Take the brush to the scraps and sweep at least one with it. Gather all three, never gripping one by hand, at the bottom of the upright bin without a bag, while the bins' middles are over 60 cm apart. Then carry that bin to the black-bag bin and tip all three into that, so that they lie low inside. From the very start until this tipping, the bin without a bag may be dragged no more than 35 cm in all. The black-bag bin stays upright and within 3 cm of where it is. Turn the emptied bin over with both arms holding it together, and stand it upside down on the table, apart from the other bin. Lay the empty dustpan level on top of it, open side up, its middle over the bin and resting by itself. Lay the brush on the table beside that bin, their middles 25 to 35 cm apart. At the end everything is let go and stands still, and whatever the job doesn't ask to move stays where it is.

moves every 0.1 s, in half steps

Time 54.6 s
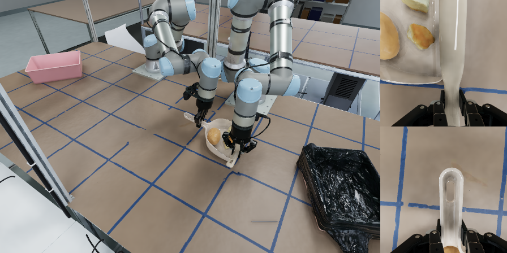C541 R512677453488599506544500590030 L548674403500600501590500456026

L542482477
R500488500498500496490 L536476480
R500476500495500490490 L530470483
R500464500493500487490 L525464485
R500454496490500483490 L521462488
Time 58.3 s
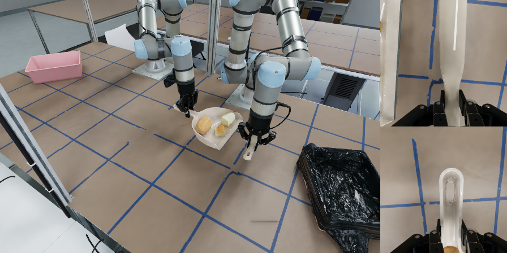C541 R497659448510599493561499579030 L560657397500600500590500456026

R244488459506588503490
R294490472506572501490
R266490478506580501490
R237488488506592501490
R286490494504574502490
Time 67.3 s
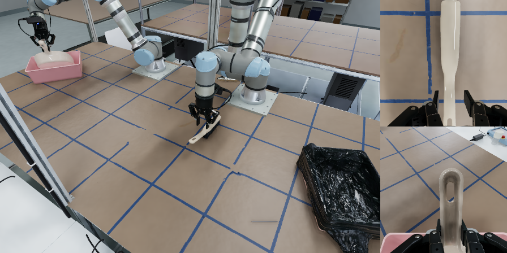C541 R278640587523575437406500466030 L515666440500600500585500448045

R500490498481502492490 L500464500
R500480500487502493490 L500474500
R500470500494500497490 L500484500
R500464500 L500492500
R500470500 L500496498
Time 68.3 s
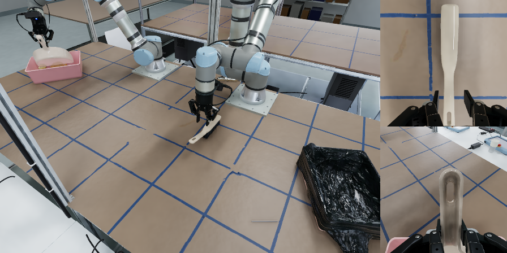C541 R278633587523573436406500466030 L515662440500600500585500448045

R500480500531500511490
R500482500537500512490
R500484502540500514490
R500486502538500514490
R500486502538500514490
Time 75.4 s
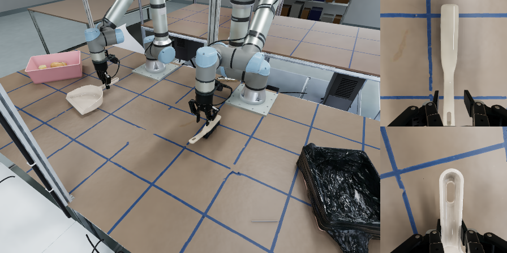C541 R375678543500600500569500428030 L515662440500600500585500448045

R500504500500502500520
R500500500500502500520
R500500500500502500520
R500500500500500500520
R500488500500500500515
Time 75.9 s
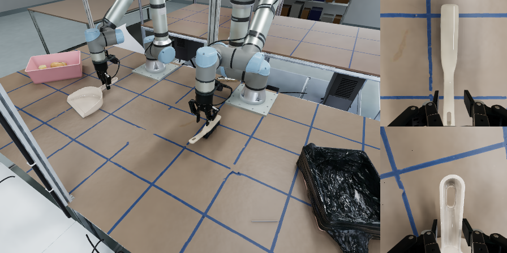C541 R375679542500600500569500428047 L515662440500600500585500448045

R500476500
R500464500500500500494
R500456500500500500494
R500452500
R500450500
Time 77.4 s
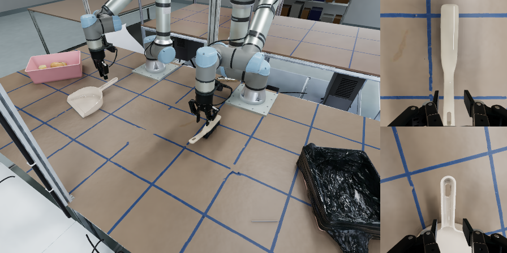C541 R375662543500600500569500428045 L515662440500600500585500448045

R500494500
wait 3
R490498503500506500500
R465498514500520500500
R429500532498542500500
R386500558496570500500
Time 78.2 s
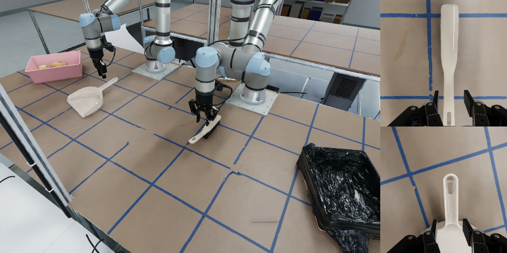C541 R372661544500600499564500423045 L515662440500600500585500448045

R343502589494596501500
R308502623494620503500
R284502662492640503500
R327502637494614501500
R322502666492624501500
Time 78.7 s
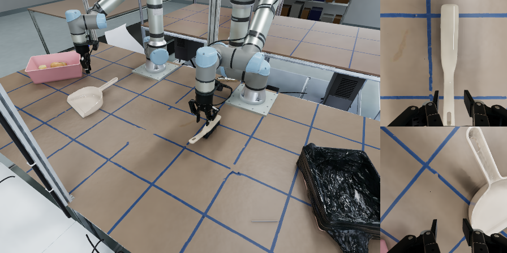C541 R345661561498600497510497401045 L515662440500600500585500448045

R322502696490632503500
R360502662492606503500
R356502696492618503500
R362504720492624503500
R394504680492600503500
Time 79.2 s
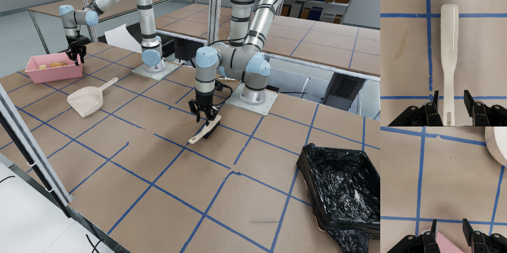C541 R322661589494600495451493413045 L515662440500600500585500448045

R399504702492606503500
R411504708492606503500
R422504713492604503500
R437504700492596503500
R457504659494574503500
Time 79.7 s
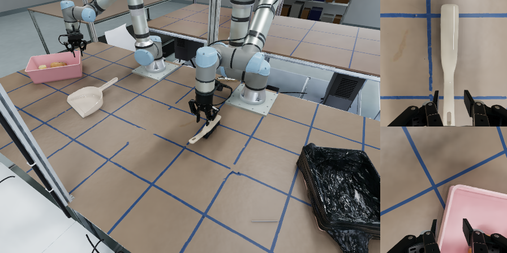C541 R309661619490599496414489451045 L515662440500600500585500448045

R473502607496550502500
R485502564496530500500
R491502533498516500500
R496502517498508500500
R499504508
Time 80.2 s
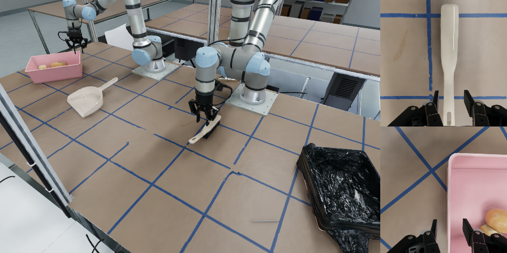C541 R307661629488599496407488466045 L515662440500600500585500448045

R500504504
R500504504
R500504502
R500504502
hold
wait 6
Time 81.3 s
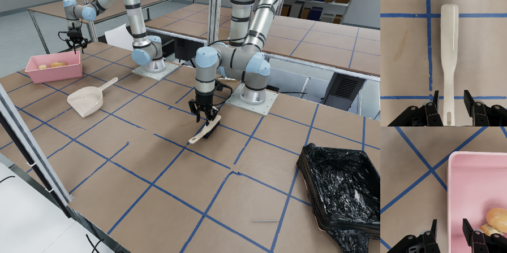C541 R306662629488599496407488467045 L515662440500600500585500448045

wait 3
R492534499
R481602496
R479636494500498500500
R483620494
R489586495
R496550496
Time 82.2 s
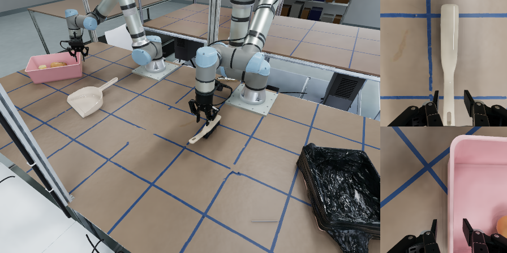C541 R304677629488599496407488466045 L515662440500600500585500448045

R498526496
R500510498
hold
R500494498
R500492500
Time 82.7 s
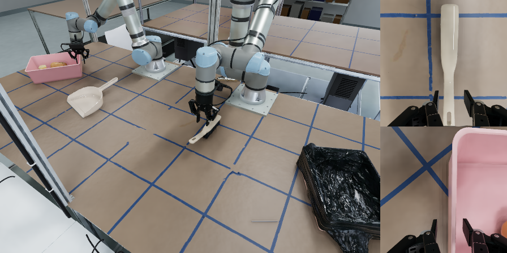C541 R304680629489599495407488466045 L515662440500600500585500448045

R500492500
R500490500
R500490500
R500490500
R500490500
R500490500
R500492500500500500460
R500492500500500500460
R500494500500500500460
hold
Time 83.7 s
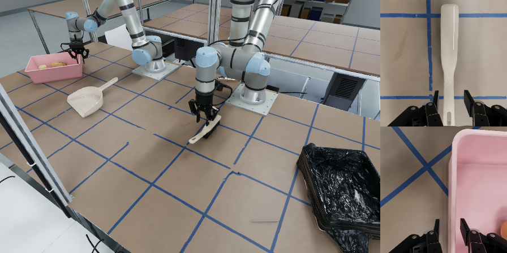C541 R304680629489599495407488466030 L515662440500600500585500448045

R500498500500500500463
R500498500500500500478
R500498500500500500492
R500498500500500500495
R500486500502500500495
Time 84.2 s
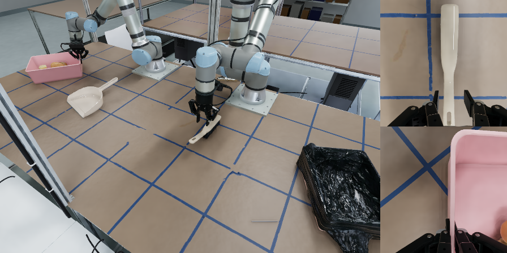C541 R304679629489599495407488466005 L515662440500600500585500448045

R500476500502500500495
R498468500
R498460500
R498456500
R500456500
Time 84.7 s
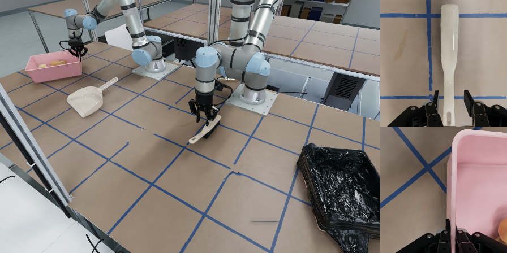C541 R304675629489599496407489466005 L515662440500600500585500448045

R500454500
R500454500
R498456500
R498466500
R498478500
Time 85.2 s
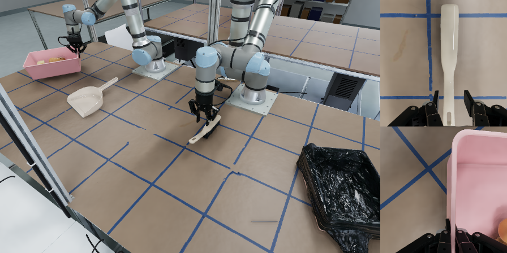C541 R304668629489599496407489466005 L515662440500600500585500448045

R498486500
R500494500
hold
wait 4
L486482499
L448438502503500506500
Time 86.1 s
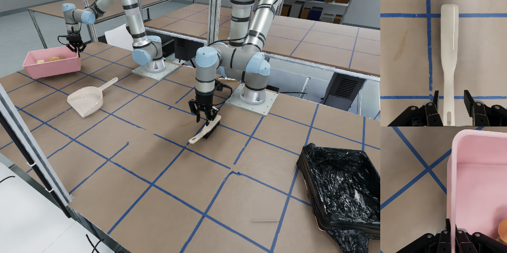C541 R304667629489599496407489466005 L515662440500600500585500448045

L399376511505500510500
L354312528508500515500
L374334527507500513500
L364306549507500513500
L374306564509500513500
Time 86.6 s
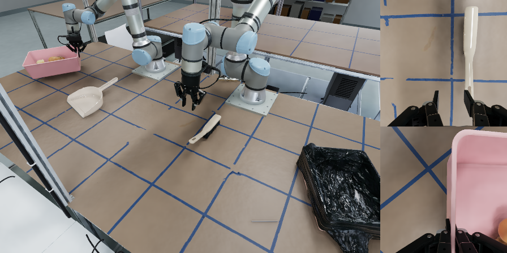C541 R304667629489599496407488466005 L499642442495600503585506448045

L394326564509500511500
L423370552507500509500
L453418535505500506500
L476456521
L487478511
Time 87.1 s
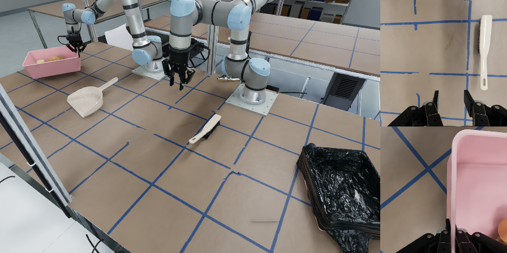C541 R304667629489599496407488466005 L486621449490599506585512448045

L495490507
L496494504
L498498502
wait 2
R499498490498496500495
R498494462498486500495
R499490416498472500495
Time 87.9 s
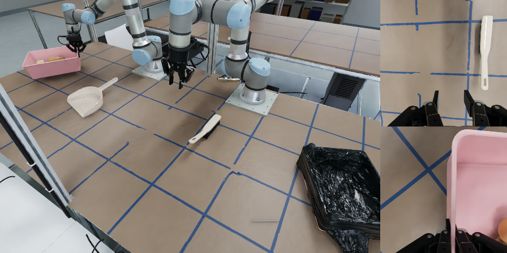C541 R304667627489599496407488464005 L486621450490599507585512448045

R503482361500452500495
R513476303500434500495
R530468247500414500495
R528474292500428500495
R551468257498416500495
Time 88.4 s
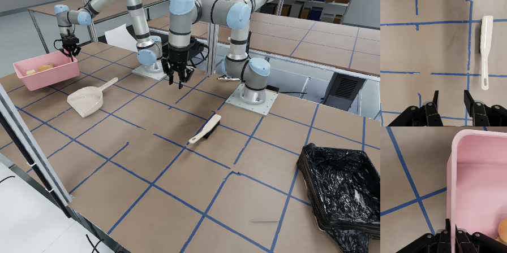C541 R306664602491599493422489439005 L486621450490599507585512448045

R582464228498404500495
R573470277498422500495
R607464241498406500495
R586472310500430500495
R627464271498414500495
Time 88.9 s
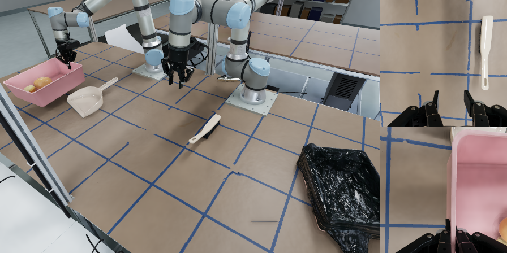C541 R318659564496599489459488410005 L486621450490599507585512448045

R602472326500434500495
R650464287498414500495
R620472338498434500495
R670464303498414500495
R635472353498434500495
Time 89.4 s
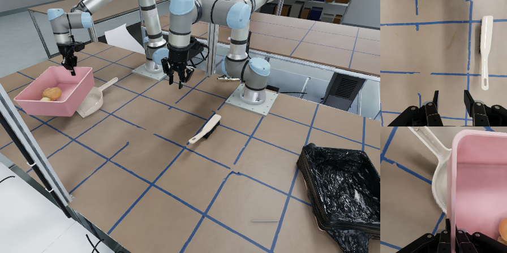C541 R337655535501599488497488401005 L486621450490599507585512448045

R688464323498416500495
R734456312498402500495
R699464348498418500495
R735458346498408498495
R676470395498434498495
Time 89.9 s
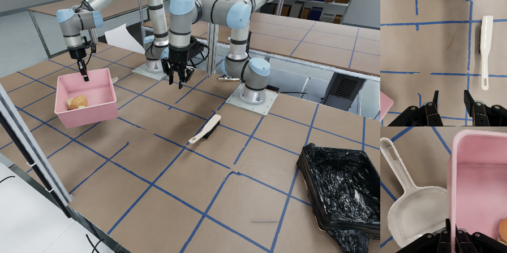C541 R367649510506599488540487409005 L486621450490599507585512448045

R706466394498424498495
R727464402496420498495
R685470424496434500495
R696468431496432498495
R685470446498436500495
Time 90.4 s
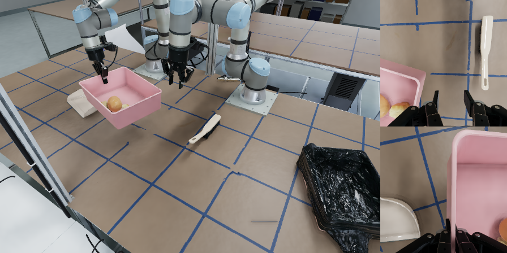C541 R397645497511599490570485430005 L486621450490599507585512448045

R672472456498442498495
R640478469498454500495
R594484480498468500495
R557490490498482500495
R530494495500490500495
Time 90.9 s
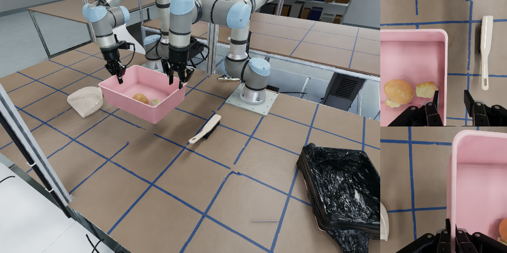C541 R416642492513599492584485447005 L486621450490599507585512448045

R514496497
R508498497
hold
hold
hold
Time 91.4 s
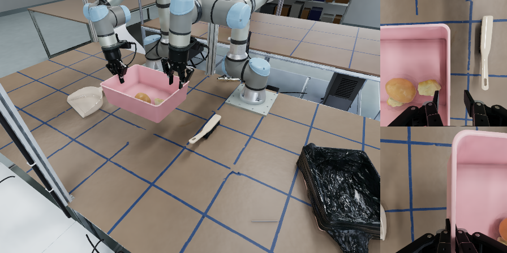C541 R417641492513599492584485449005 L486621450490599507585512448045

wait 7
L496526500
L488584503
L485642508
L483658512
L489628511
L493586511
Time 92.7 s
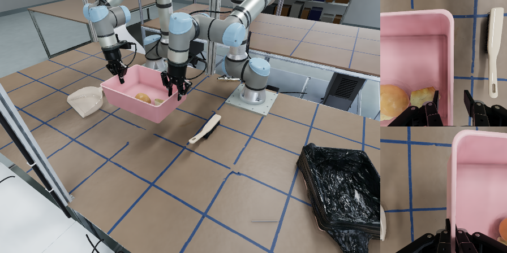C541 R417642492513599492585485449005 L484637450489599506585512448045

L497550506
L498526504
L498514502
L500508502
L500506502
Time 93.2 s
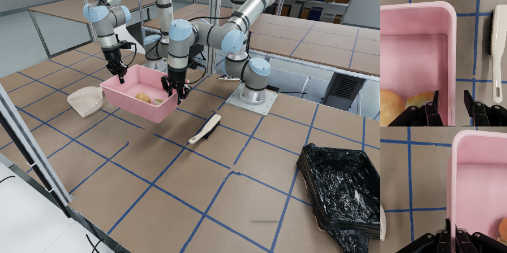C541 R417642492513599492585485449005 L484641451489599506585512448045

L500504502
hold
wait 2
L500500500500500500460
L500498500500500500460
L500498500500500500460
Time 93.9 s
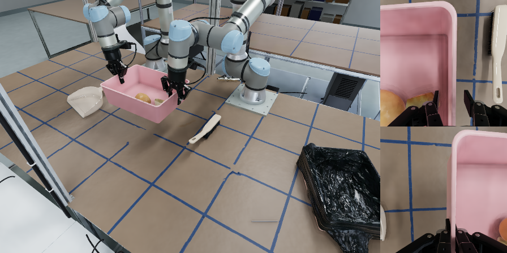C541 R417642492513599492585485449005 L484641451490599507585512448039

hold
L500498500500500500467
L500498500500500500481
L502498498500500500494
L502498498500500500495
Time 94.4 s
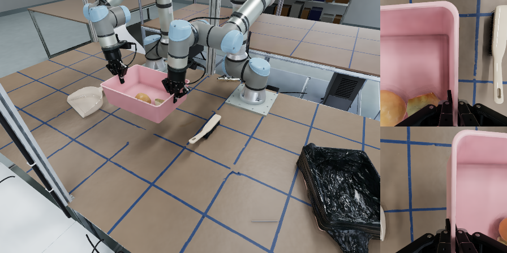C541 R417641491513599492584484449005 L483641451489599507585513448005

L502498498500500500495
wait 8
R498500502500500500530
R498498502500500500530
R498498502500500500530
R498498502500500500530
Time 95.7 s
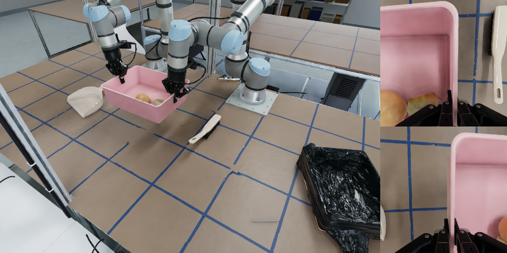C541 R417641492513599492584484449017 L484641451490599507585512448005

R496488500487502509525
R494478501472506517510
R492468499459508527500
R492460499451508531500
R492456499447510536500
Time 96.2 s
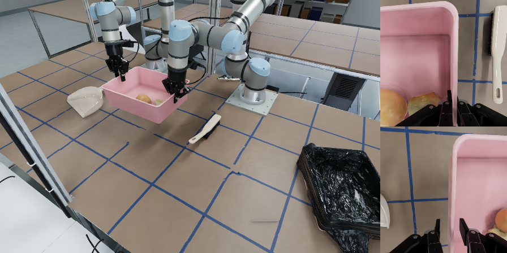C541 R416638492504597477584485449035 L484641451490599507585512448005

R492452501446510538500
R492452501444510538500
R492450501444510538500
R492450501442510538500
R494450501442510538500
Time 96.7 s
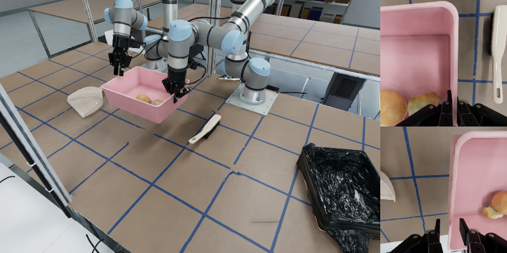C541 R414630491483585451585487448035 L484641451489599507585513448005

R494448503442508538500
R494448503442508538500
R496460504457506529500
R498472504470504519500
R500484504483504510500
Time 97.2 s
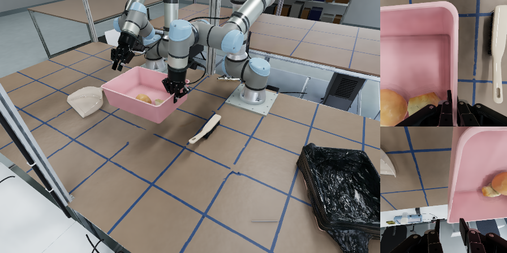C541 R413624491468566432585488449035 L484641451489599507585513448005

R500492502492502505500
hold
hold
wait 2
L503498490
L514490462496500500495
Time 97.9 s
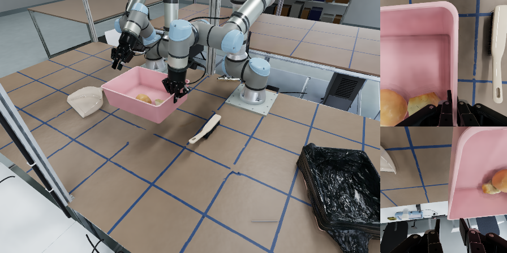C541 R413623492467564431585488448035 L484641451489599507585513448005

L532478418490502501495
L556464365484506502495
L589448312478508500495
L626430263472510497495
L608442306476508497495
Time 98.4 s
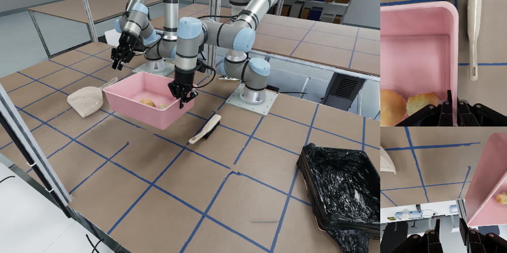C541 R413623492467564431585488448035 L493635430489599498583508445005

L644428280471508495495
L612448339479506494495
L658430304475508491495
L712414276470508485495
L684428316476508486495
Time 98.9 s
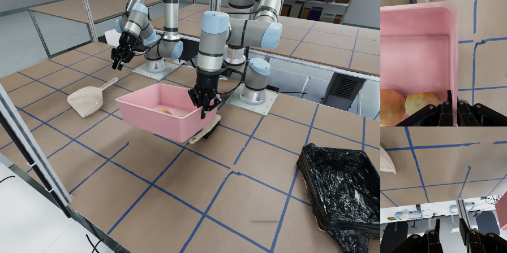C541 R413623492467564431585488448035 L515624400492599485581497441005

L642446364483506490495
L683432352480506484495
L746412331476506478495
L718424354480506480495
L670442394484504484495
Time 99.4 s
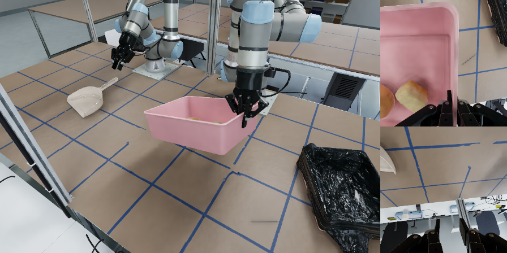C541 R413623492467564431585488448035 L541614378499597474578485440005

L715428389484504478495
L777408382483504470495
L743422400485504473495
L687440428490502479495
L724430434491502475495
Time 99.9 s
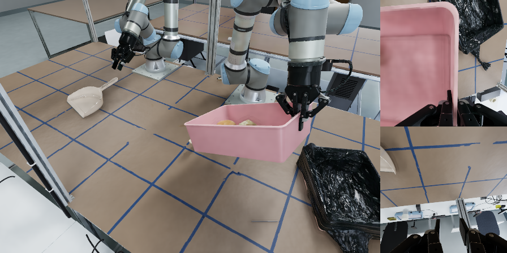C541 R413623492467564431585488448035 L577601361511593466574469440005

L775412439491502469495
L738426451493502473495
L780412462493502469495
L707436478495500476495
L732428489497500472495
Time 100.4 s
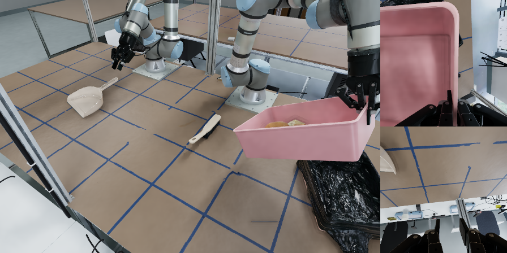C541 R413623492467564431585488448035 L613589354524589462568457441005

L741424501499500470495
L693440504499500476495
L692440512501498476495
L668448514502498478495
L636458516502498482495
